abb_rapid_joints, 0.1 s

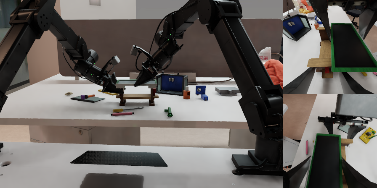R joints 23 131 113 -53 -42 -64, 424 0 96, -5 70 -71, 100 7 0, 76. L joints -9 135 103 -35 56 67, 469 66 56, 3 -86 -50, -100 -3 -1, 56. Camera -474 -85 264, 97 8 -23, 8 -100 0
T_ROB_R: MoveAbsJ [23.0,130.9,113.2,-53.0,-41.6,-64.1], vmax, fine, tool0;
T_ROB_R: g_MoveTo 76.3;
T_ROB_L: MoveAbsJ [-9.1,134.6,102.6,-35.4,56.2,66.8], vmax, fine, tool0;
T_ROB_L: g_MoveTo 56.2;

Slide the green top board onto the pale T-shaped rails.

T_ROB_R: MoveAbsJ [22.7,132.2,115.5,-54.1,-41.8,-65.0], vmax, fine, tool0;
T_ROB_R: g_MoveTo 35.9;
T_ROB_L: g_MoveTo 15.2;
